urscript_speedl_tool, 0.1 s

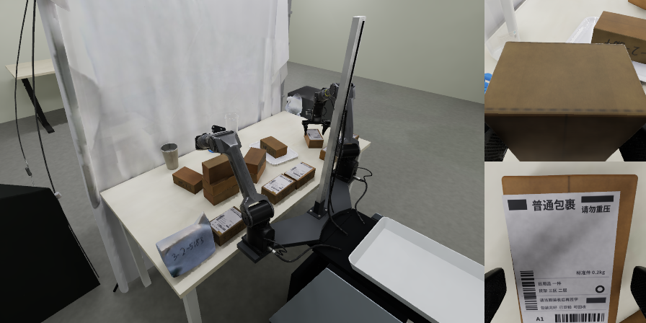R 434 748 1411, 0 100 -1, 100 0 0, 99. L -77 696 1177, 47 49 73, 84 1 -55, 78. Camera 815, 0 56 83, 100 0 0

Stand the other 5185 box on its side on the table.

speedl(in_tool([-0.004, -0.001, 0.043, 0.00, 0.00, 0.00]), a=5) # right
rq_move(0) # right
speedl(in_tool([-0.006, -0.002, -0.001, -0.02, -0.03, -0.05]), a=5) # left
rq_move(0) # left
